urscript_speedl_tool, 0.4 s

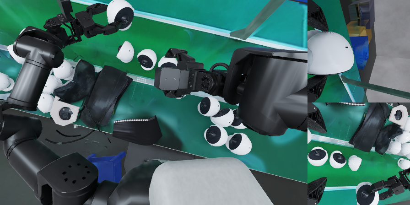R 27 513 199, -46 79 41, 8 -42 90, 92. L -162 574 481, 78 27 56, 60 -6 -80, 87. Camera 932, -1 99 17, 100 1 0

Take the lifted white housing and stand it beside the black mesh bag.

speedl(in_tool([0.000, 0.000, 0.000, 0.00, 0.00, 0.00]), a=5) # right
rq_move(0) # right
speedl(in_tool([-0.353, -0.220, -0.062, 0.60, 0.10, -0.74]), a=5) # left
rq_move(76) # left
